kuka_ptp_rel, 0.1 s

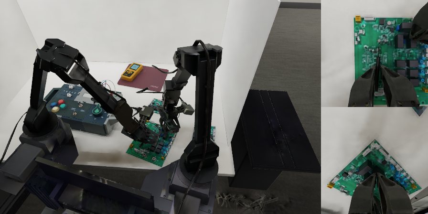R joints 33 17 46 10 31 76, 212 -127 34, -11 6 -99, -78 -63 4, 0. L joints -79 27 32 48 34 -115, 153 -49 25, 42 -3 -91, -12 -99 -2, 7. Camera -368 -282 819, 66 20 -72, 29 -96 0

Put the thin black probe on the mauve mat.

R: PTP_REL {A1 0.07, A2 0.05, A3 -0.02, A4 0.02, A5 -0.04, A6 0.05}
L: PTP_REL {A1 1.26, A2 -2.42, A3 1.15, A4 -0.62, A5 0.05, A6 2.63}
L: GRIP(0.0)
